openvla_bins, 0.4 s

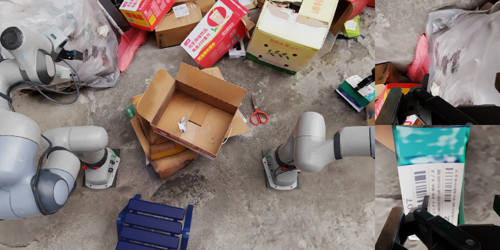R 963 -208 1290, -14 46 88, -86 38 -33, 88. L -509 -292 1010, 0 -12 99, -100 -2 0, 87. Camera 1228, 0 -38 -92

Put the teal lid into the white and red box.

129 128 127 129 128 127 255 128 128 128 128 128 128 255
